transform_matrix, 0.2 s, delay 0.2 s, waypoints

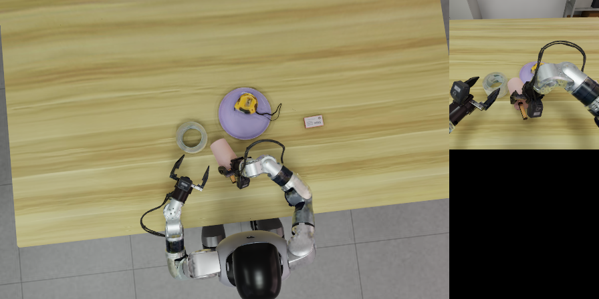R 272 35 99, 9 38 -92, 23 -91 -35, 74. L 292 149 173, 86 -50 -12, 50 86 3, 84. Camera 246 58 1412, 7 -1 -100, -10 -100 0
right matrix: 0.968 0.233 0.090 0.272 0.182 -0.906 0.383 0.035 0.171 -0.354 -0.919 0.099; gripper: 0.074
left matrix: -0.088 0.503 0.860 0.292 0.084 0.864 -0.496 0.149 -0.993 0.028 -0.118 0.173; gripper: 0.084

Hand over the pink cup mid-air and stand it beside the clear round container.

right matrix: 0.996 -0.084 0.039 0.276 -0.092 -0.859 0.503 0.029 -0.009 -0.504 -0.864 0.126; gripper: 0.034
left matrix: -0.089 0.506 0.858 0.293 0.083 0.862 -0.500 0.150 -0.993 0.027 -0.118 0.173
